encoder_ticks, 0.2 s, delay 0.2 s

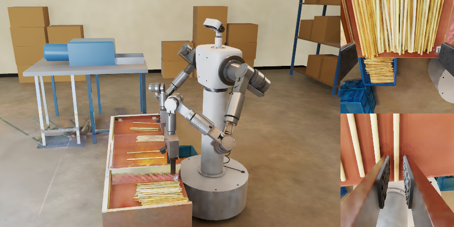R joints 130 -82 -127 -105 42 122 74, 296 -158 48, 2 13 -99, -32 -94 -13, 14. L joints -123 -64 117 -109 -44 123 -29, 483 478 162, 0 0 -100, -19 -98 0, 94. Camera 953 1733 922, -33 -88 -34, -94 35 0
3531,1119,598,851,2530,3437,2887,14,646,1321,3383,809,1549,3449,1718,94

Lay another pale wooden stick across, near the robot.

3526,1121,591,859,2525,3423,2883,0,646,1321,3383,809,1549,3449,1718,93
